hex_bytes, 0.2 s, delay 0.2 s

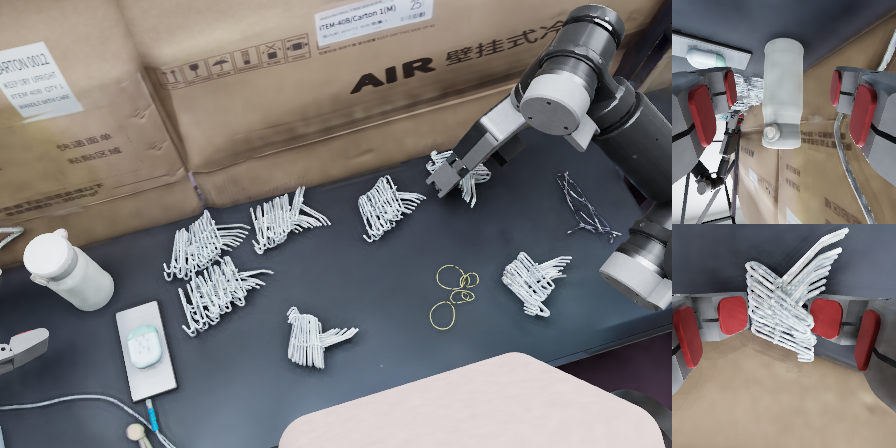R 211 878 485, -12 98 16, -77 0 -64, 31. L -447 803 221, 62 54 57, -68 0 73, 106. Camera 897, 0 92 40, 100 0 0

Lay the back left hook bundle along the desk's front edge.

8057FE7A5800800800FAD800800800800800800000
